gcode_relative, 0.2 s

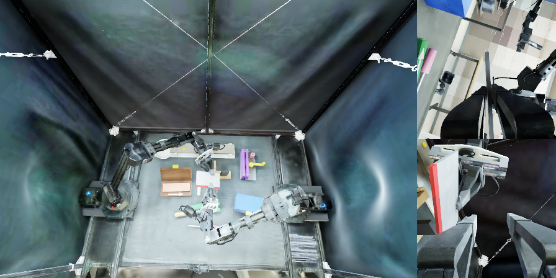R 22 -17 259, 99 4 -15, 15 -25 96, 31. L 106 -27 186, -83 -51 -21, 0 -38 93, 4. Camera -218 -1 1239, 44 -1 -90, 2 -100 2

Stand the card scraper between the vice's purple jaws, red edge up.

T1 G91 G1 X0.5 Y-1.4 Z-14.8 A-0.1 B-0.1 C0.1 S30.2
T2 G91 G1 X6.6 Y-2.3 Z-1.1 A-1.1 B2.3 C0.5 S0.0
